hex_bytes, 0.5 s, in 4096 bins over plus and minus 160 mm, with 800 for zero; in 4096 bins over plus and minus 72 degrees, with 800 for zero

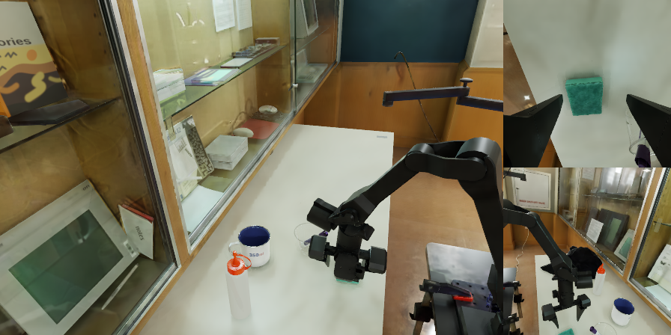R 207 675 635, 5 96 27, -94 -4 32, 78. Camera 738, -3 49 87, 100 6 0

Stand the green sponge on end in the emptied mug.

7F27818268227FD79E140
